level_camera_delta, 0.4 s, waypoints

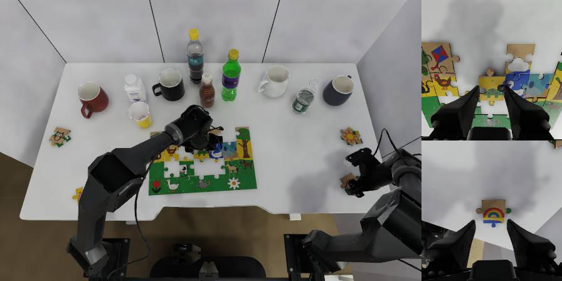R 475 820 194, -1 100 -1, 89 1 46, 63. L -30 826 322, 1 100 0, 100 -1 8, 49. Camera 850, 0 92 40, 100 0 0

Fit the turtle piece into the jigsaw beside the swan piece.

R503505500500501499501 L500501500500500500494
